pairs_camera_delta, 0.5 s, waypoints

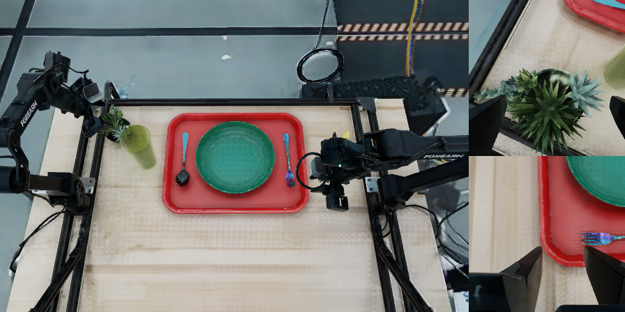R 210 73 934, -49 37 79, 3 -90 44, 32. L -386 -123 1070, 46 19 87, 41 82 -39, 79. Camera 1060, 0 -42 -91

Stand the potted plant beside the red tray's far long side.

R: position x=+0 y=+0 z=+0 rotation rx=+0.0 ry=+0.0 rz=+0.1 grip=+1 | L: position x=+6 y=+19 z=+54 rotation rx=+0.0 ry=+0.2 rz=+0.5 grip=-1
